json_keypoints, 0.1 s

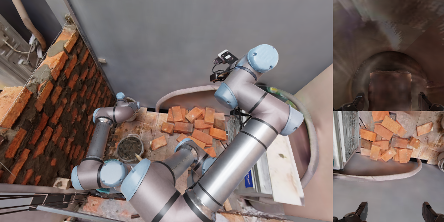R 372 -292 1044, 50 -1 -87, -1 100 -1, 88. L 746 415 93, -1 0 -100, -82 57 1, 88. Camera -108 -19 1615, 49 0 -87, -2 -100 -1
{"right": {"points": [312.4, -291.5, 1147.9, 372.6, -346.3, 1044.6, 371.6, -238.7, 1043.1]}, "left": {"points": [747.6, 415.5, 212.8, 702.0, 446.0, 93.3, 790.5, 384.7, 92.3]}}

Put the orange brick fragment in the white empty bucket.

{"left": {"points": [749.0, 415.0, 234.0, 704.1, 445.7, 114.3, 792.5, 384.4, 113.8]}}
